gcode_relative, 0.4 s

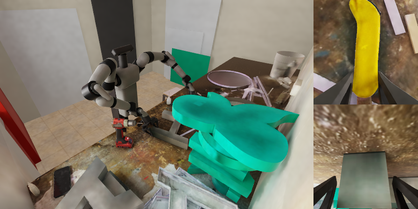R 332 -106 27, 60 4 -80, -6 100 0, 75. L 418 375 9, 36 -45 -82, -77 -63 0, 33. Camera 793 -752 804, -47 68 -56, 83 56 0

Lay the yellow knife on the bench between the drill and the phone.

T1 G91 G1 X-6.8 Y1.8 Z32.2 A0.2 B0.1 C0.3 S76.4
T2 G91 G1 X-1.2 Y-8.9 Z13.0 A-0.2 B0.0 C-2.2 S0.0
